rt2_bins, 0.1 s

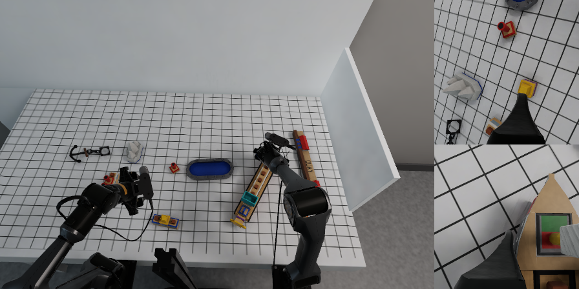R 438 -258 61, 45 -24 -86, -49 -87 -1, 73. L 233 214 194, 49 -17 -85, -86 -28 -43, 58. Camera -101 -35 988, 54 0 -84, 3 -100 2

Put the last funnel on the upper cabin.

0 128 128 128 128 128 128 66 139 123 125 126 136 133 114
